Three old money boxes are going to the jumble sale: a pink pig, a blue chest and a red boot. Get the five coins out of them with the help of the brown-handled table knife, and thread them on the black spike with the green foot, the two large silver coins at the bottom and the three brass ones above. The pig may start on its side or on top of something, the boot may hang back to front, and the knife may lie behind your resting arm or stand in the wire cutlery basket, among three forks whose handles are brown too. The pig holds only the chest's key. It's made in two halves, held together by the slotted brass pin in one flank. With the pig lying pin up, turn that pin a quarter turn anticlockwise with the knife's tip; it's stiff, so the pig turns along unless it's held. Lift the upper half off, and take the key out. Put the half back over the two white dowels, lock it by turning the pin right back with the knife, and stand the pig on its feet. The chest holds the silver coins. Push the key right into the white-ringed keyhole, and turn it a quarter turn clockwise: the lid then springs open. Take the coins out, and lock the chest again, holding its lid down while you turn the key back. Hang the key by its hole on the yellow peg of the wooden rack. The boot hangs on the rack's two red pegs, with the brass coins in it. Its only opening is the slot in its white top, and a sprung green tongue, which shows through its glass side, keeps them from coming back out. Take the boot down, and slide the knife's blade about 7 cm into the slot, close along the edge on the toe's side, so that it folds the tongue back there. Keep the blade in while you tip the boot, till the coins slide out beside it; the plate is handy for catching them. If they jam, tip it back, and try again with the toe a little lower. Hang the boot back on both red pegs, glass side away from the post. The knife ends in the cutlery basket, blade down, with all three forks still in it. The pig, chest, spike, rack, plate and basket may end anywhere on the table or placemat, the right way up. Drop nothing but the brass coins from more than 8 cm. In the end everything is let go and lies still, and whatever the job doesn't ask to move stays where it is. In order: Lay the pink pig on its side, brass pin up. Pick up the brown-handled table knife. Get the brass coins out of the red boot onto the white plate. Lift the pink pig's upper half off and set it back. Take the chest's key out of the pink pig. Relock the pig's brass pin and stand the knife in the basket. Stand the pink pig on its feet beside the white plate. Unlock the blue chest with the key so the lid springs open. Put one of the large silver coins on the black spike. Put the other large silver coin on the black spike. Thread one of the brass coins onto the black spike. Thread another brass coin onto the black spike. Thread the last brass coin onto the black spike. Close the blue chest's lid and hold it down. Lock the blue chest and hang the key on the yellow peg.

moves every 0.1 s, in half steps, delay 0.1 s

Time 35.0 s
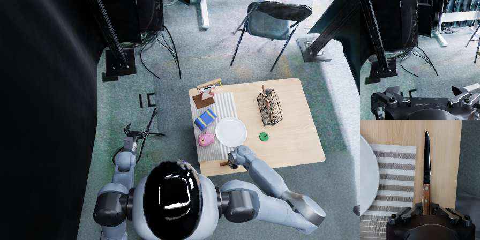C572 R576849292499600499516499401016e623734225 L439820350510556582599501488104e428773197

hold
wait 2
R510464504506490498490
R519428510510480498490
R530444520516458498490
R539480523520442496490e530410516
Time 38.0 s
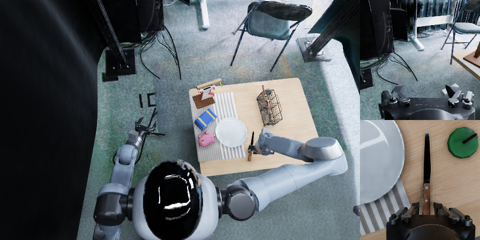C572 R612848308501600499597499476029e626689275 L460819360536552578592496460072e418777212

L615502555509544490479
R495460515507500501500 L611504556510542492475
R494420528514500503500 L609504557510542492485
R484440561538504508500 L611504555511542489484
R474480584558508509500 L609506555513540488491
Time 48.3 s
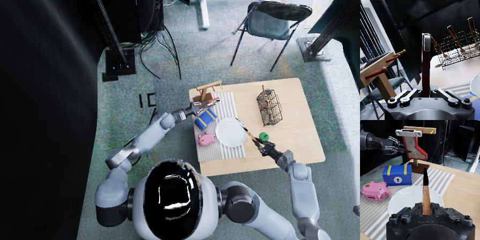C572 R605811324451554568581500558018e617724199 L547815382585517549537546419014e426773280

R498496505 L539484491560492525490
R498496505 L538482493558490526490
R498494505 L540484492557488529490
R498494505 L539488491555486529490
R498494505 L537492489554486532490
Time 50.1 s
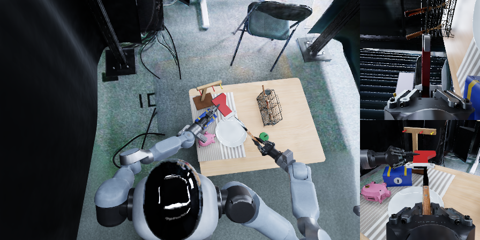C572 R604811324451554568581500558018e617724199 L561815378567502574502600496014e438774281

L503494501
L501496502
hold
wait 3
R496502506500500504490
R492506512497500508490
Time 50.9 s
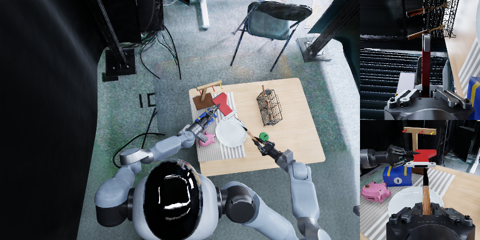C572 R604811324451554568581500558018e617724199 L561814378567501574502600496014e439774282

R491506515495502509490
R493506514497502508490
R492504512
R492502512
R494500511
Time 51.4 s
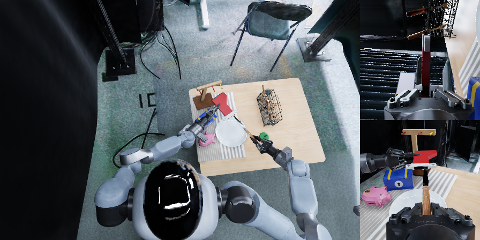C572 R602812328448553567581506558018e618726202 L561814378567501574502600496014e439774282

R491500510
R490500513
R489498511
R494498507
hold
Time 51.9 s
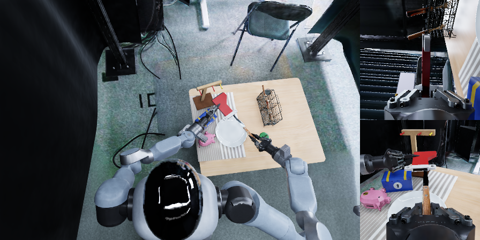C572 R601812330448553567581506558018e619727204 L561814378567501574503600496014e439774282

hold
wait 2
R487500516
R476502531
R467498541
R469498541
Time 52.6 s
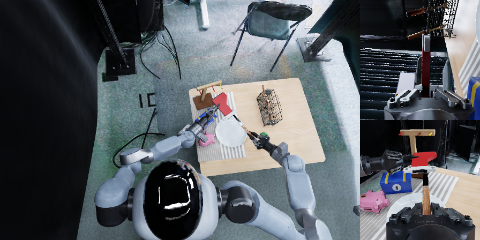C572 R598813334448553567582506557018e619728206 L561814378567501574503600496014e439774282

R469498541
R470498542
R480506525507498506490 L498494496507500506490
R491512510512498513490 L498486496512500513490e486488519
R501522497513502516490 L501484493515502516490e484486524
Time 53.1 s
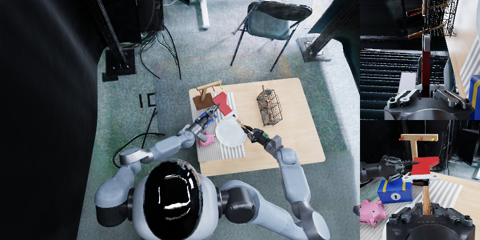C572 R591813342446549568580507559018e620733212 L561813378566501575500600499014e438774282

R502520499513502516490 L503482492515502516490
R502522499512502514490 L503484492513500516490
R503520501514502514490 L503482490512500514490
R500520500515502516490 L503482490514500514490
R500522500513502516490 L503484490515500516490
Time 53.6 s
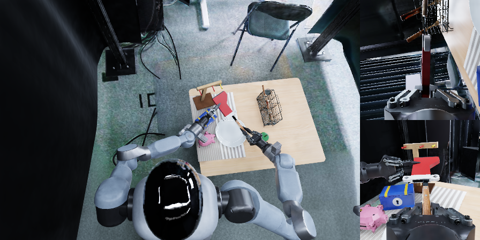C572 R590818342440533573579510560018e614744214 L560809377566500575486598512014e434771286

R501522502513500516490 L505484491515500516490
R500520504514500514490 L503482492514500514490e493500499
R502520504514502514490 L503484490512500514490e493504492
R499520503512502514490 L501486491512498513490
R501514502506502510490 L501492493507500508490
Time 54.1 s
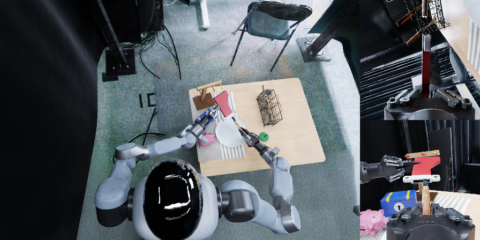C572 R589822342436515575577513563018e607756220 L561804375566500575473593524014e432770288

R503508503 L502498495
Le500506489
Le502508488
hold
R501502502507504497490 L501498497506502498490
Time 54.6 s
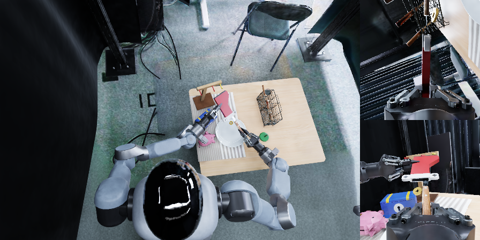C572 R589823342436512576577514563018e604759222 L561803375566499575471592527014e432771287

R499502503515508494490 L503494497513506495490
R499506503517510493490e460532492 L503498497517506493490
R500508500515508494490e455534496 L504500494517506493490e520516479
R501506502515508494490 L504498494515508494490e521516478
R502506504517508493490 L501498497515506494490
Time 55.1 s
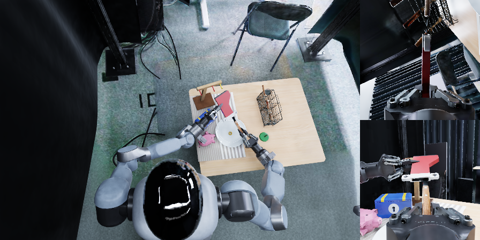C572 R589824343441505581581503559018e597765221 L562801374570486570478589539014e435772285

R500506504517508493490 L501498497515506494490
R501508502515508494490e454532510 L501500497516506496490
R500506500509504496490e464526506 L499502498510504498490
hold
R503498501
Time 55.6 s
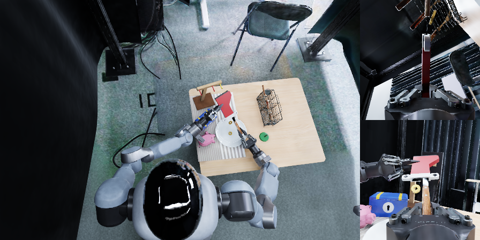C572 R589825343445498584584492554018e590770223 L562800373572476565484585550014e440773283

hold
hold
hold
hold
hold
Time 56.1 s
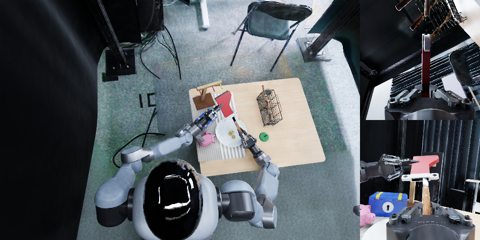C572 R589825343445498584584492554018e590770222 L562800373572476565484585550014e440773283

R511502485493500499490 L499506503493500499490
R523508467484498498490 L498512505485498495490
R531508455481498495490 L496516506481496495490
R528504456483496494490e507480458 L498518501481498495490
R525500455481496495490e503482460 L497516499481498495490
R528496458483498496490 L496516502481498495490
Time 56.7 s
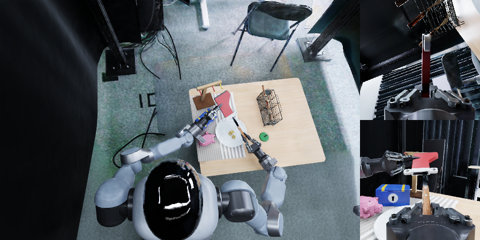C572 R596826334444512582583498556018e594764214 L561804375570483569486592537014e439774282

R525496455483498494490 L498514501481498495490
R526492457481496495490 L497514503481498495490
R525488455481496495490 L498514501481498495490
R527484459481496495490 L498514501483498494490
R527482459481496495490 L498514501483498494490
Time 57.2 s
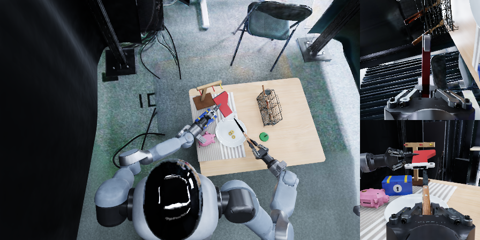C572 R603825324444527578582503558018e599756205 L561807376569491572489597522014e437775280

R527478461483496494490 L496516502481496495490
R514488475490498497490 L489510500467506483490
R501496491 L484506498455516469490
R495502498 L473500507453516465490
R497502497 L476500505452514468490
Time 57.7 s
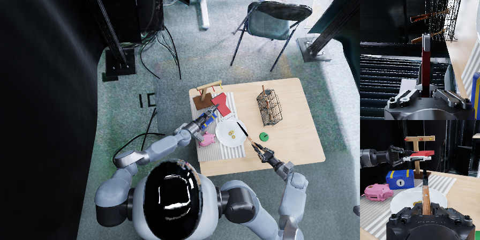C572 R607822319444535575581506559018e603749201 L557811377573502568508599489014e432775279

R497502497 L479500502450514468490e466492507
R497502497 L477500503449514469490e469490508
R497502497 L479500502450514473490
L478496505448512473490
L478496505446512474490
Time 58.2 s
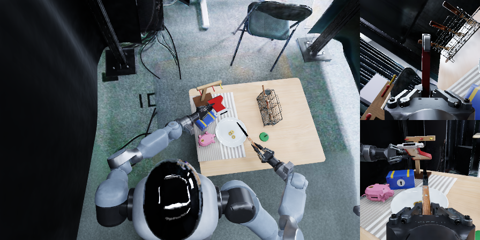C572 R607822318443535574581506559018e603749201 L552812377582510557527580447014e426774279

L477496507446510474490
L477498507447508476490
L476502505444508479490
L474502506443508482490e489486520
L473500509443506482490e490484523
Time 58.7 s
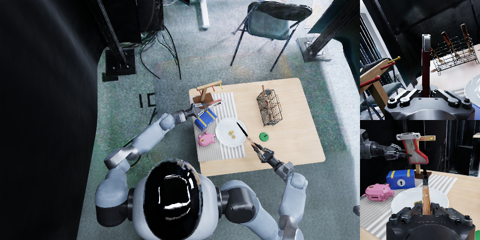C572 R607822318443535574581506559018e603749201 L547812378589517542534536413014e424773281

L475512512452506487490
L478522515459504489490
L483536522476502495490
L486546525493500499490
L492532516
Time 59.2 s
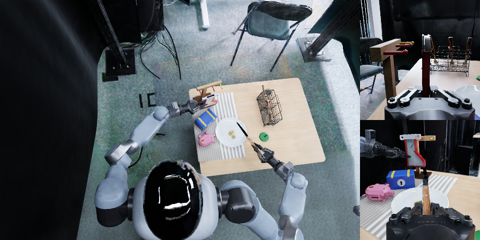C572 R607822318443535574581506559018e603749200 L542817382592520532533502405014e425770286

L496514506
hold
L504494498
L502496499
L501496497
L501496497
L501496497
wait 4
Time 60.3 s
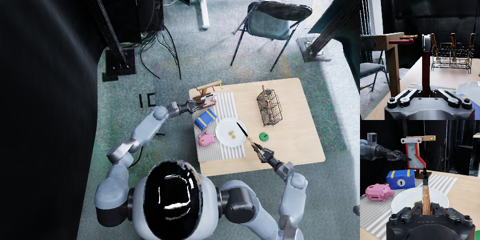C572 R607822318443535574581506559018e603749200 L541820383592521533533502406014e428769287

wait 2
L498498505
L498496512
L497496519497500499490
L497494519
L493498520
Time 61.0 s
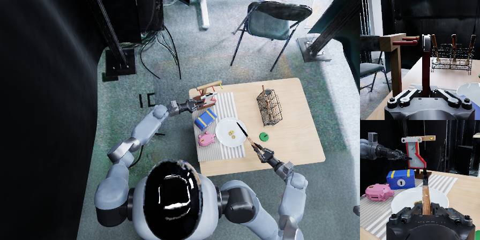C572 R607822318443535574581506559018e603749200 L541819385593520532532500405014e429769289

L492502523
L494500522e505484524
L495500519e503482523
L494504513
L494506513
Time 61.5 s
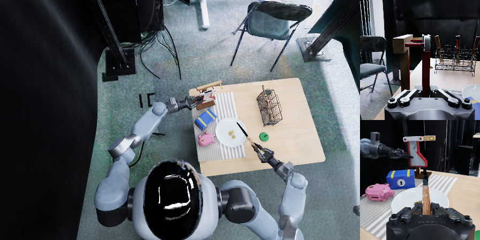C572 R607822318443535574581506559018e603749200 L539818389593520532533500406014e430766293

L497502514
L497502514
L497500510
hold
hold
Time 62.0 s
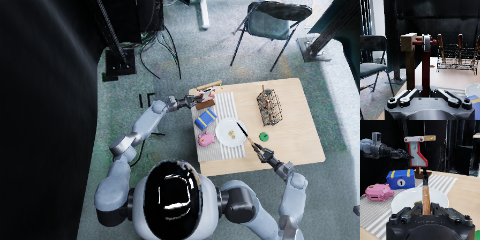C572 R607822318443535574581506559018e603749200 L539819391593520532533500405014e432765295

hold
L501502502
L499504503502500499490
L499504503502502499514
L499504503500500500510
L499502503500500500508
